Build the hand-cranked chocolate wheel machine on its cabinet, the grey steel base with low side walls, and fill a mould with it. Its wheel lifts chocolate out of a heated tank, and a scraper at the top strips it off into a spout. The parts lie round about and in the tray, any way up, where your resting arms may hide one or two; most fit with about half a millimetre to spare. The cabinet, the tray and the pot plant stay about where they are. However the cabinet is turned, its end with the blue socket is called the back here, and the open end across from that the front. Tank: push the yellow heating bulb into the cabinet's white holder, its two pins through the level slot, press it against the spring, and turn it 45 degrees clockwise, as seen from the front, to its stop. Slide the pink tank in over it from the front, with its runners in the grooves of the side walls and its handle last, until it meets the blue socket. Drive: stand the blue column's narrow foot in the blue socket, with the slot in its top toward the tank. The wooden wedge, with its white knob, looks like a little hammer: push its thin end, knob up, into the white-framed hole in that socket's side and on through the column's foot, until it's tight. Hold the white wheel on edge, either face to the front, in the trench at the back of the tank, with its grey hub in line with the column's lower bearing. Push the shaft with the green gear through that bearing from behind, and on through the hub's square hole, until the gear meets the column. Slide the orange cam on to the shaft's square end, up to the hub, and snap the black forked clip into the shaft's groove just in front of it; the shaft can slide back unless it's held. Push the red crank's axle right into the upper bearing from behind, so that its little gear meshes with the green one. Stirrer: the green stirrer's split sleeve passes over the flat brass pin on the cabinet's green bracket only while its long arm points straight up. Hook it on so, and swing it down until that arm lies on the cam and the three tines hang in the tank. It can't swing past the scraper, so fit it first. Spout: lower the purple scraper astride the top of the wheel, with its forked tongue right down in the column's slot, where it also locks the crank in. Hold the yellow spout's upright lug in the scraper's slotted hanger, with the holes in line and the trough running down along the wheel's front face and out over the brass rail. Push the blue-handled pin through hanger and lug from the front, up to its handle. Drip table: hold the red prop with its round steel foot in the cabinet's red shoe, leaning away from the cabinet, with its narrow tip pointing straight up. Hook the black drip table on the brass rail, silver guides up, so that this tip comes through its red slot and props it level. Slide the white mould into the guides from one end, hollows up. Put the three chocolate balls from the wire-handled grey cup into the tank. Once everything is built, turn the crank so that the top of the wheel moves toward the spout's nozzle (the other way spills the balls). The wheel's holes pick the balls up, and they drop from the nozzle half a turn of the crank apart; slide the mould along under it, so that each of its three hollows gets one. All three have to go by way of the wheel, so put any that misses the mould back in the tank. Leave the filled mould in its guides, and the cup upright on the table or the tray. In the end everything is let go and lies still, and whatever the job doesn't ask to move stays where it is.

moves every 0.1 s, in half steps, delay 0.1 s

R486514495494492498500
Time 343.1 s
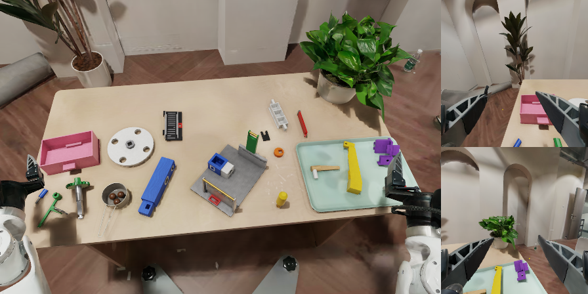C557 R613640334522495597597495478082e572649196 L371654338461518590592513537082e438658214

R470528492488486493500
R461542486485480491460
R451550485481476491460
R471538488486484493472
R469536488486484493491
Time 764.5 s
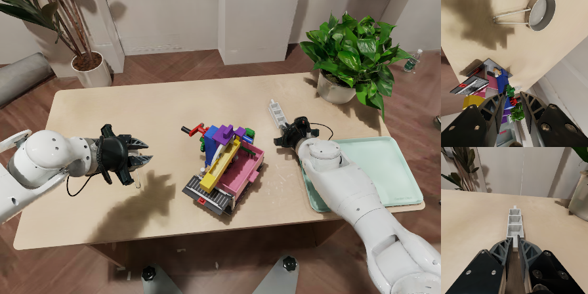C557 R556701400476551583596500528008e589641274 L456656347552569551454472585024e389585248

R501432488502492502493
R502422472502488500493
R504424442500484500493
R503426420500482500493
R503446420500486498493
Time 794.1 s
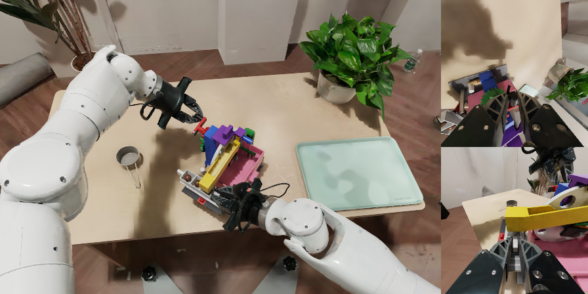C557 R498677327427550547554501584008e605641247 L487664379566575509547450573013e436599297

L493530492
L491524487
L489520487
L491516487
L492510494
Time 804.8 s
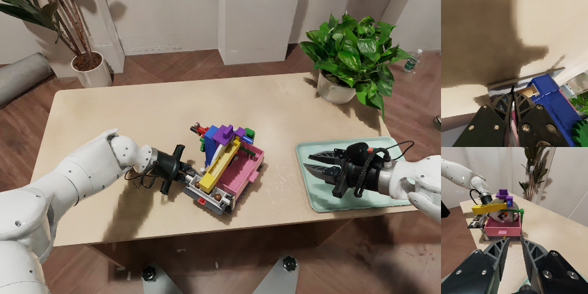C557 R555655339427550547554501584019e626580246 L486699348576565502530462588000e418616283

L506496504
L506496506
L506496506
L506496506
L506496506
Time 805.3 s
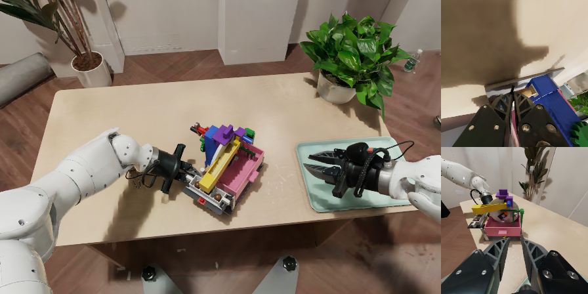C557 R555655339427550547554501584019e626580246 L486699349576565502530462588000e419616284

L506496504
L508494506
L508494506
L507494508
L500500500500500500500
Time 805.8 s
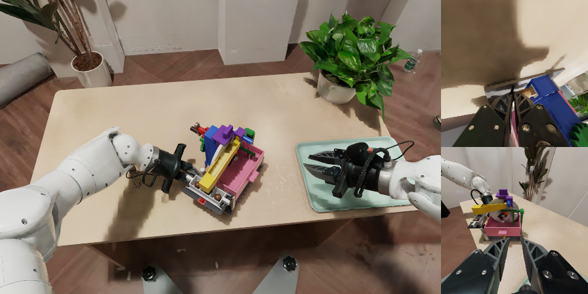C557 R555656339427550547554501584019e626580246 L486699349576565501530462588000e420616284

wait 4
L502498502
L504498504
L504498504
L504498504
L504496506
L506496506
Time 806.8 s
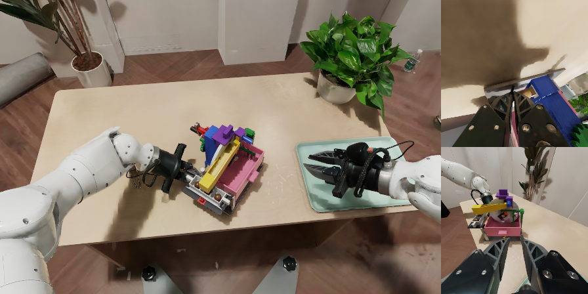C557 R555656339427550547554501584019e626580246 L486699349576565501531463588000e420616284

L506496506
L504496506
L504496506
L506494506
L506494504
L506496504
L504494506
L504494506
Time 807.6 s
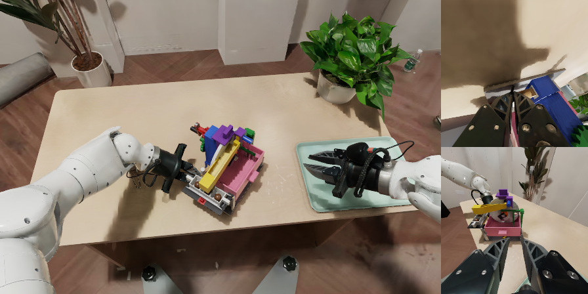C557 R555656339427550547554501584019e626580246 L486700349576565501531463588000e420616285

L504496504
L502496504
L502498502
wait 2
L502498502
L502498504
L504498504
L504498504
L502498504
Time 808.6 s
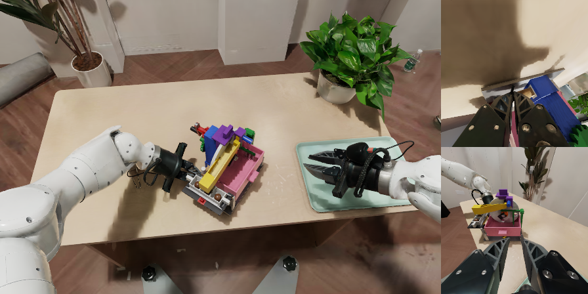C557 R555656339427550547554501584019e626580246 L487699350576565501531463588000e421616285

L502498504
L502498504
L502498504
L502498502
L502498502
L502498504
L484486497
L467476488
L451466489490486497500
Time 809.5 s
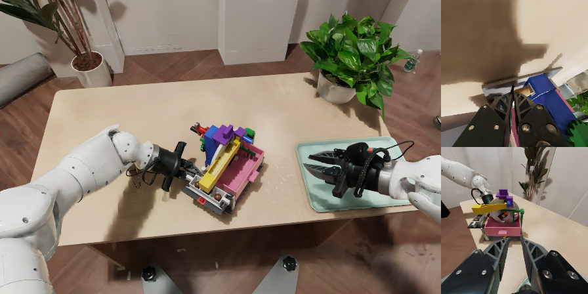C557 R555656339427550547554501584019e626580246 L485697350576565502530462587000e419615284

L448462491480476497500
L448454495478472495500
L454448493478472495500
L456446491478472495514
L463442490480472495510
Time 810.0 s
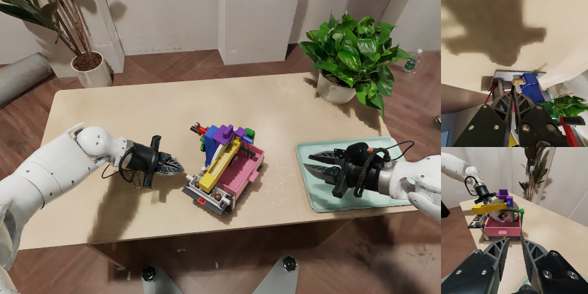C557 R555656339427550547554501584019e626580246 L473685350578562510506477597002e407609276

L465442490478472495516
L467438490478472495509
L467440490480474495515
L467438490480474495511
L469442490478472495505
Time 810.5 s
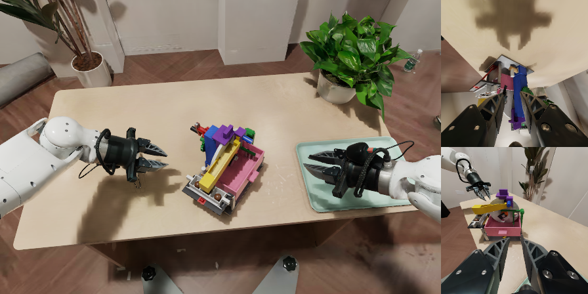C557 R555656339427550547554501584019e626580246 L464668349577560519478497598027e397602265

L471442490480474495500
L475454490484480495500
L480462493488482495500
L488484493494490500500
L496496494
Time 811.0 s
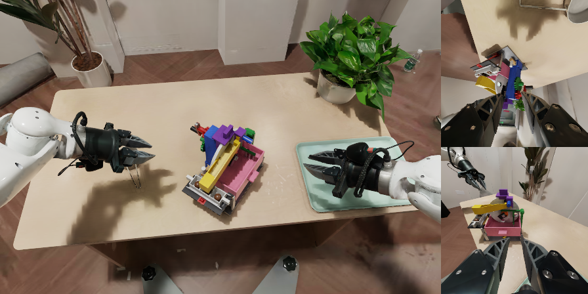C557 R555656339427550547554501584019e626580246 L458656348576560526459512590029e392597257

L500504496
L498506496
L498506496
L498506496
L498504496
L498504496
L498504498
L500502498
hold
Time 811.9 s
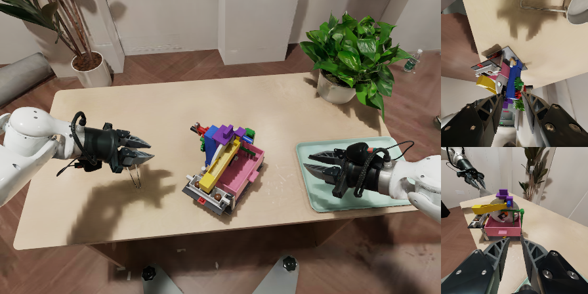C557 R555656339427550547554501584019e626580246 L457655347575560526459512590029e392597256

hold
hold
hold
hold
hold
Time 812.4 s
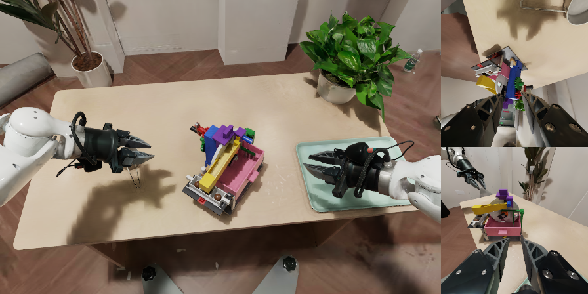C557 R555656339427550547554501584019e626580246 L457655347575560526459512590029e392597256

hold
hold
hold
hold
hold
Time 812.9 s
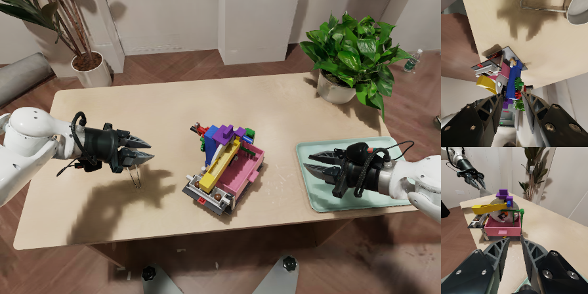C557 R555656339427550547554501584019e626580246 L457655347575560526459512590029e392597256

done
